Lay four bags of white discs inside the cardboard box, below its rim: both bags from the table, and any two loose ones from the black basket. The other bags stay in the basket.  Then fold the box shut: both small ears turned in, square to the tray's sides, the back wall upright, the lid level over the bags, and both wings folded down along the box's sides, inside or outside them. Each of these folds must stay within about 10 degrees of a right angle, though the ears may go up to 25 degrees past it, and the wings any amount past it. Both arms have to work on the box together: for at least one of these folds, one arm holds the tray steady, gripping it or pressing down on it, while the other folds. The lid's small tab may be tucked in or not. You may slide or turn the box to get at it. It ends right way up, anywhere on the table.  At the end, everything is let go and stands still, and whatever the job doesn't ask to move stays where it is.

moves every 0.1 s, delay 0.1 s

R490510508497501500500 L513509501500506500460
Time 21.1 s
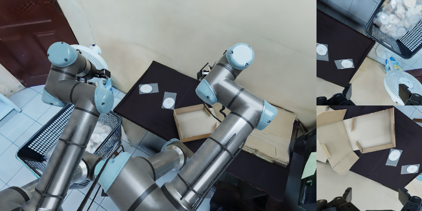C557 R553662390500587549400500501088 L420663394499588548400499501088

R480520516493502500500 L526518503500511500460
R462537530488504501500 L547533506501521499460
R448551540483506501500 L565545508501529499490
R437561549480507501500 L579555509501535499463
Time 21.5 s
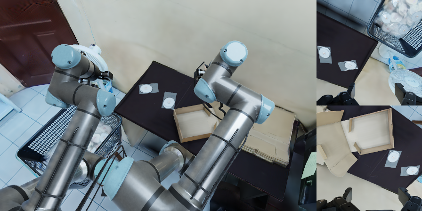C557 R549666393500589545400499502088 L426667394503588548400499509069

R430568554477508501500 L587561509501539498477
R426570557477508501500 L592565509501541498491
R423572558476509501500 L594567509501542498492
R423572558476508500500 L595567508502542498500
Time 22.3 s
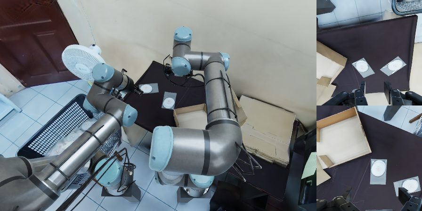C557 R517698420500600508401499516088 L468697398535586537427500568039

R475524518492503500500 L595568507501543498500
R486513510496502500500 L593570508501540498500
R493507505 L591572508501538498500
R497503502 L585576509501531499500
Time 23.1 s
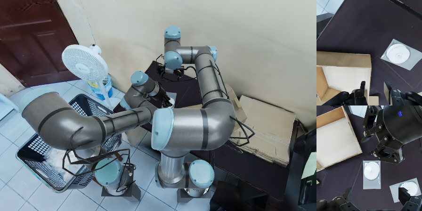C557 R509706426500600500402500519088 L510731401551585512477500597039

L522528503500503500500
L512515502
L507507501
L503503501
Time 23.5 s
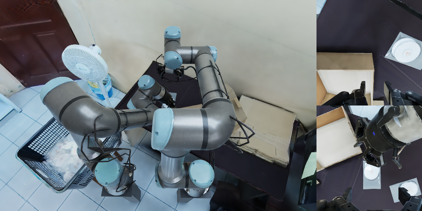C557 R509706426500600500402500519088 L517739402552585510481500598039

L502501501
hold
hold
hold
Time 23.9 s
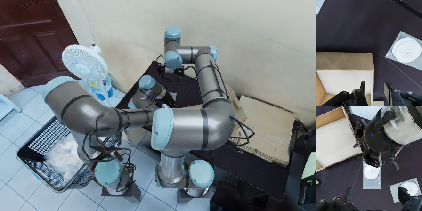C557 R509706426500600500402500519088 L518740402552585510481500598039

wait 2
L505510501
L511520502
L518531504
L523540505
L524541506
L524541506
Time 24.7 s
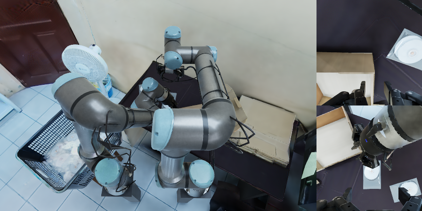C557 R509706426500600500402500519088 L521746403552585510481500598039

L518531504
L512521503
L506512501
L503506500
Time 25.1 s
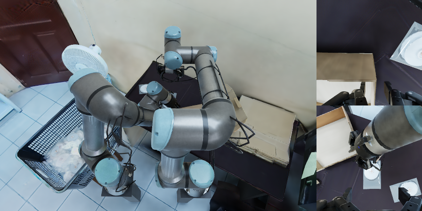C557 R509706426500600500402500519088 L526754404552585510481500598039

L501503500500500500461
L500501500500500500461
L500500500500500500461
hold
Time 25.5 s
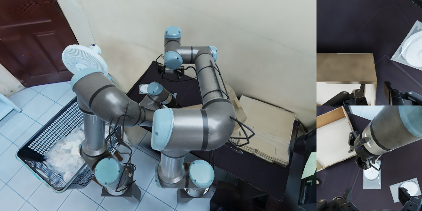C557 R509706426500600500402500519088 L527755404552585510481500598033

L500500500500500500472
L500500500500500500486
hold
hold
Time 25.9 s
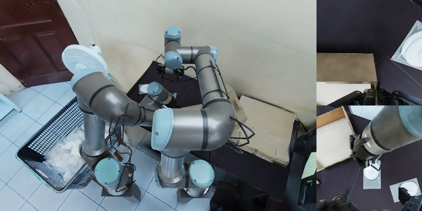C557 R509706426500600500402500519088 L527755404552585510481500598003

hold
L493498499
L487496498
L473496495
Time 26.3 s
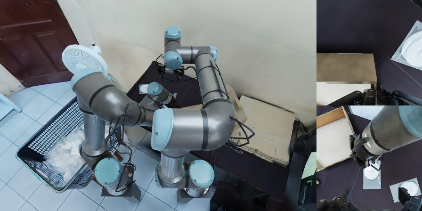C557 R509706426500600500402500519088 L526755404552585510481500598003

L460497493500499500497
L449498491500498500497
L441499489
L437499489500497499497
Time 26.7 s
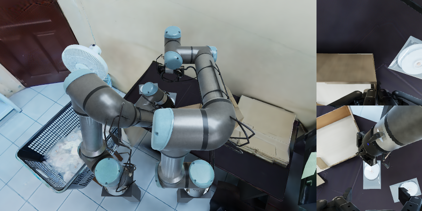C557 R509706426500600500402500519088 L518755403551585511480500598003

L434499488
L435499488500497499497
L436499488
L446500490
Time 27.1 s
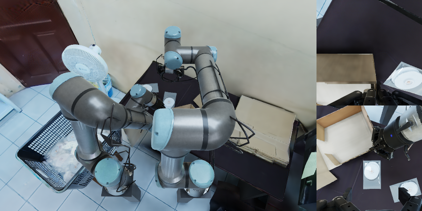C557 R509706426500600500402500519088 L503754401552585512478500597003

L455502491500498500497
L470502494
L481501496
L490501497
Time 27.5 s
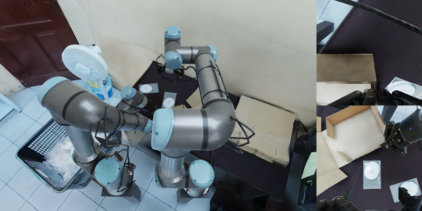C557 R509706426500600500402500519088 L491755399551585513476500597003

L495500498
L497500499
hold
hold
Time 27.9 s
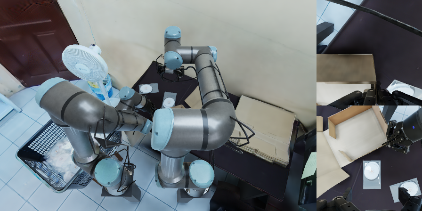C557 R509706426500600500402500519088 L489755399551585513476500597003

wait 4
R500514500 L501500500500500500528
R500528500 L501500500500500500528
R500552500 L501500500500500500528
R500572499 L501500500500500500528
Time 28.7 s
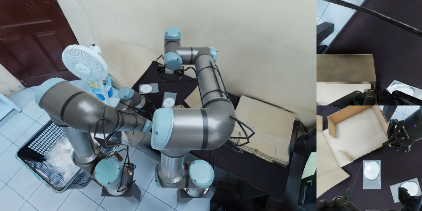C557 R509708426500600500402500519088 L489755399551585513476500597008

R500588499 L493487498500500500518
R500599499 L485474496
R500602499 L465459491500503502540
R500602498 L448447487500505503540
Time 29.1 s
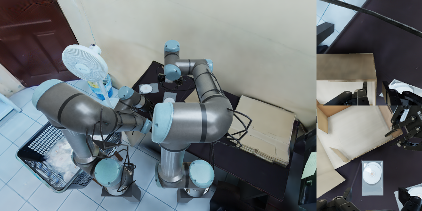C557 R509727427500600500402500519088 L488752398551585513476500597031

R500588498 L427454483499512508540
R500575498 L411465479498518511540
R500551498 L399477477497524515540
R500533498 L392486475497527517531
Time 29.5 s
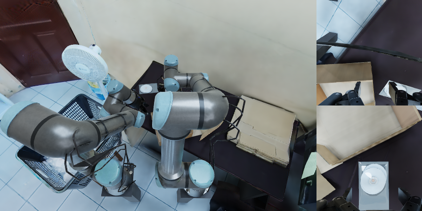C557 R509749427500600500402500519088 L472742396547588508484499599063

R500518498 L388490474496529518517
R500509498 L386493473496530518517
R500505499 L386494473496531518509
R500503499 L386494473495531518500
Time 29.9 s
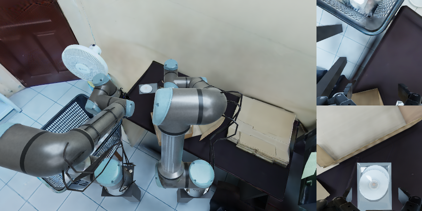C557 R509755426500600500402500519088 L446740391534594497507501600086

L386499474495531519500
L386503474495531519500
L390519476496529518500
L395533478496528517500
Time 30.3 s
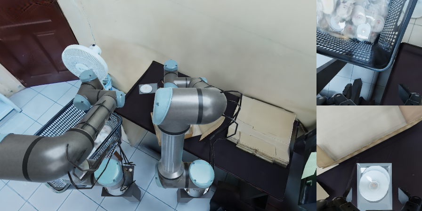C557 R509755426500600500402500519088 L418739386516598487532507595087

L411556482496524515500
L425574486497520513500
L447591490498514509500
L464602494498509506500
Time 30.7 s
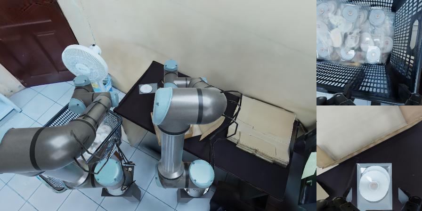C557 R509756426500600500402500519088 L396751383500599483549514586087

L479608497499505503500
L489612498499503502500
L495612499
L498611499
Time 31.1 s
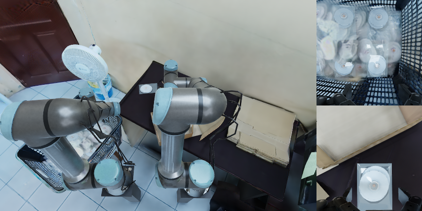C557 R509756426500600500402500519088 L389776382496598483554517583087

L500596499
L500581499
L500556499
L500535499
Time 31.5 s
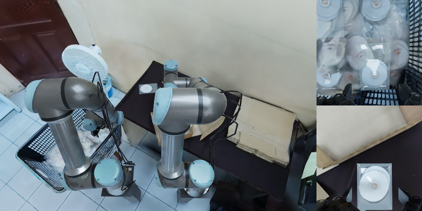C557 R509756426500600500402500519088 L389800383495598482554517582087

L500519500
L500509500
L500504500
hold
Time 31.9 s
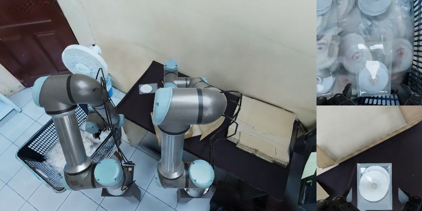C557 R509755426500600500402500519088 L389806382495598482554518582087

hold
hold
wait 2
R499510500
R499520501
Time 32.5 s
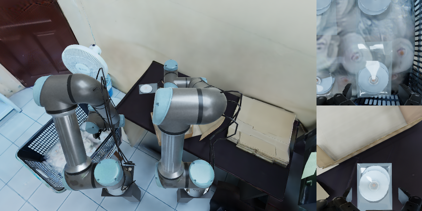C557 R509755426500600500402500519088 L389807382495598482554518582087

R499530501
R499539499
R500537499
R500534499
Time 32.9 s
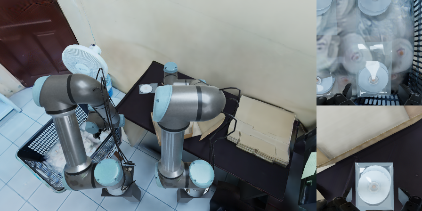C557 R509761427500600500402500519088 L389806383495598482554518582087

R500525498499500500460
R500516498499500500460
R500510498499500500460
R500506498
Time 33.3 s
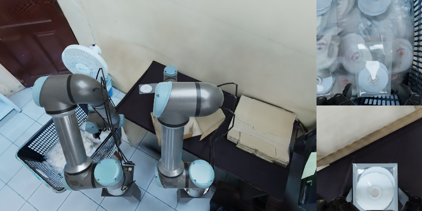C557 R509767427500600500402500519083 L389806383495598482554518582087

R500504498500500500460
R500503498500500500460
R500503498500500500460
R500502498499500500460
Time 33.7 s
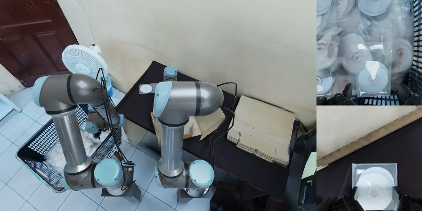C557 R509768427500600501402500519067 L389806383495598483554517582087

R500502499
hold
hold
hold
hold
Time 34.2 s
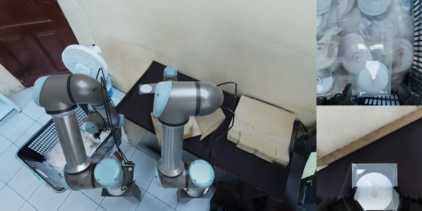C557 R509768427500600500402500519067 L389806383495598482554518582087

hold
R500486499
R500471499
R500444498
R500420500
R499409484501511500490
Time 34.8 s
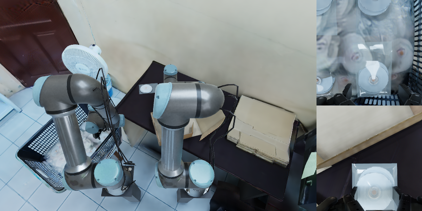C557 R509763426500600499402500519067 L389806383495598482554518582087

R499406468501522500490
R499425441501539500490
R498445420501552500490
R498466403500562500490
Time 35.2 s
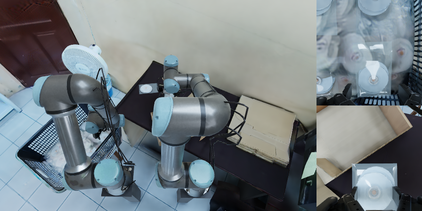C557 R509742419500600499406500535067 L389806382495598482554518582087

R497480394500569500490
R497497393500569500490
R498511395500568500490
R498535418501553500490
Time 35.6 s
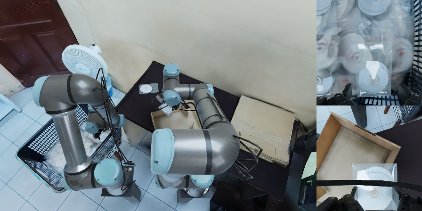C557 R508736395500600499438500578067 L389806382495598482554518582087

R499556441501538500490
R499570465501523500490
R500578481500513500490
R500571490500506500490
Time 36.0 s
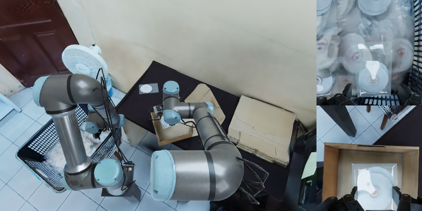C557 R507748379500600500470500595067 L389806382495598482554518582087

R500562495
R500542497
R500526499
R500513499500500500520
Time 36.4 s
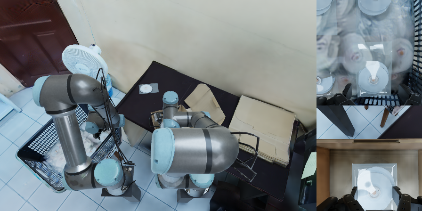C557 R507763377500600500474500596067 L389806382495598482554518582087

R500506500500500500520
R500502500500500500520
R500500501500500500520
R500500501500500500520
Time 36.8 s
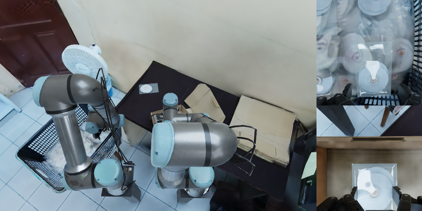C557 R507766377500600500474500596075 L389806382495598482554518582087

R500499501500500500505
hold
hold
R500483501
R500468500
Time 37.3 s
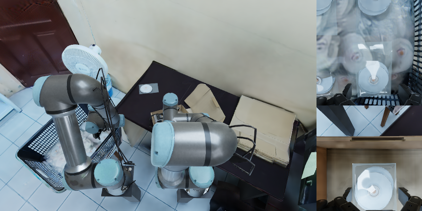C557 R507765377500600499474501596087 L389806382495598482554518582087

R499441502
R498420503
R488416522501502500500
R478418540
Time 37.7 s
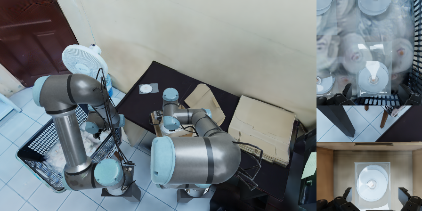C557 R506754378500600499474500596087 L389806382495598482554518582087

R465439562501504500500
R456460579500505500500
R450478591500506500500
R446490598500506500500
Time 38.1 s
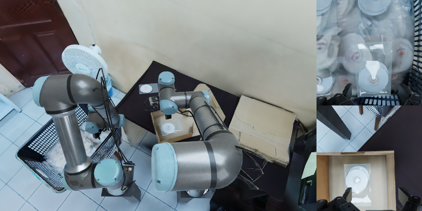C557 R500738391500600500476500597087 L389806382495598482554518582087

R444497601500506500500
R443500603500506500500
R443502603500506500500
R443502603500506500500
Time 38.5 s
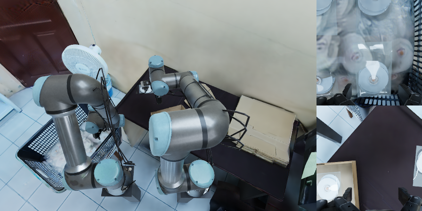C557 R488736416500600500481500598087 L389806382495598482554518582087

R443506603500506500500
R444510602500506500500
R451532589500505500500
R459553575500505500500
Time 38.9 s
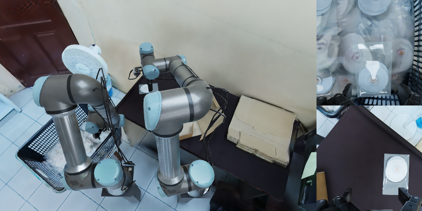C557 R475736441500600500486500599087 L389806382495598482554518582087

R471562551499503500500
R482564532
R490548517
R495532508
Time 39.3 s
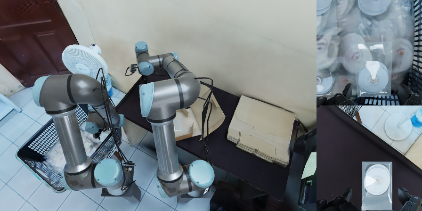C557 R468749456500600500489500599087 L389806382495598482554518582087

R498519503
R499510501
R499505500
hold
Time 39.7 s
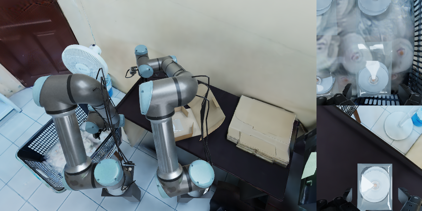C557 R467755458500600500489500599087 L389806382495598482554518582087

hold
R500497499
R501497499
R501497500
R501497500
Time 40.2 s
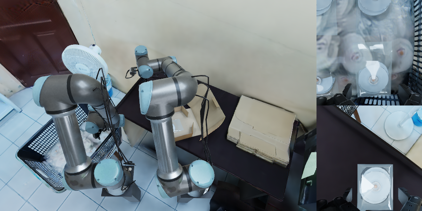C557 R467756457500600499489501599087 L389806382495598482554518582087

R500497500
R500497501
hold
hold
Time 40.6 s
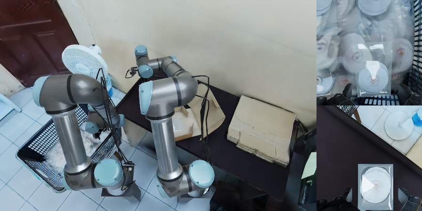C557 R467756457500600499489501599087 L389806382495598482554518582087

hold
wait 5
R501511501 L499510498501500501500
R501521502500501500500 L497520497
R502531503 L496531495502500502500
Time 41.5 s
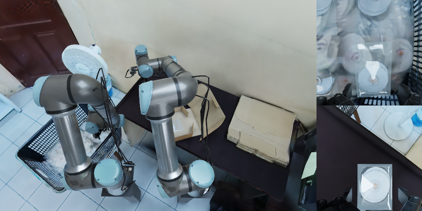C557 R467755458500600500489500599087 L389807383495598483554517582087

R502539503 L496539493502500503500
R502537502 L496537493
R501534501 L497534494
R501525500500501500460 L498524495501500501460
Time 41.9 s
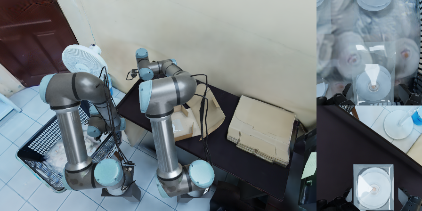C557 R467763459500600500490500600087 L388815382493599485554517583087

R500516499500501500460 L499515496500500500460
R500510499500501500460 L499509498500500500460
R500506498 L499504499
R500504498500500500460 L499502499500500500460
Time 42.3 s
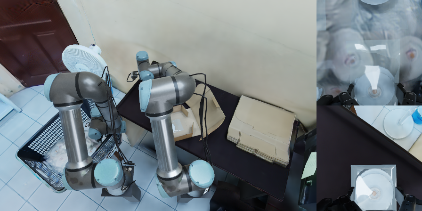C557 R467767459500600500491499600072 L388819381493599485554516583072

R501504498499500500460 L500502499500500500460
R501503498499500500460 L500501499500500500460
R501503498499500499460 L500501498499500500460
R500502498 L500501498
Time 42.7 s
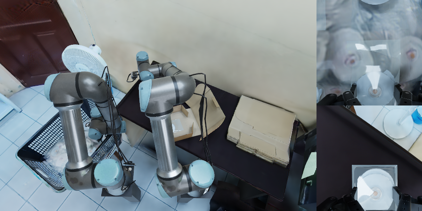C557 R467768459500600501491499600067 L388819381492599486554516583068

R500501498 L500501498
R500501499 L500501498
hold
hold
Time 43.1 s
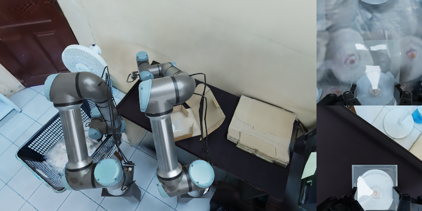C557 R467768459500600500491500600067 L388819381493599485554517583068

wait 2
R500484499
R500468499
R501439498
R501412499
R510405481501498501490
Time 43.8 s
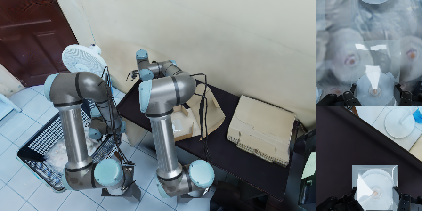C557 R468762458501600499491501600067 L388819381493599485554517583068

R520405462501497501490
R533428438501496501490
R543451418501495500490
R549470405500494500490
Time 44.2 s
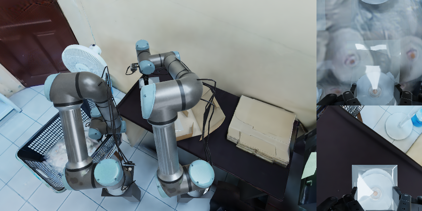C557 R471742450500600500489500599067 L388819381493599485554517583068

R553483398501494500490
R555490394501493500490
R556494393501493500490
R556495392501493500490
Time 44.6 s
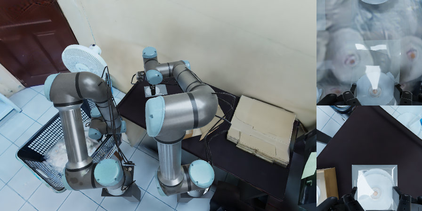C557 R483736426500600500484500599067 L388819381493599485554517583068

R556496392500493500490
R556499392500493500490
R555501393500494500490
R547522408500495500490 L501486501
